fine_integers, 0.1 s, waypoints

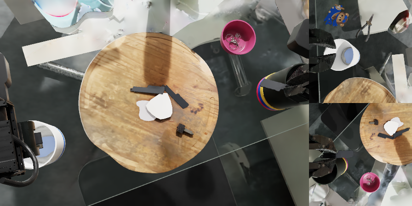R 191 -277 217, 3 3 -100, 70 -72 0, 13. L 252 294 197, 1 10 -100, -11 -99 -10, 14. Camera 203 141 867, 7 -18 -98, -32 -94 15
19124,-27684,21674,-28957,-11801,-596,1340,25176,29392,19701,-30381,1719,-99,1355

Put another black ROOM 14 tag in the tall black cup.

18885,-31739,22421,-28858,-12699,158,0,25135,29389,19691,-30407,1644,-191,1359
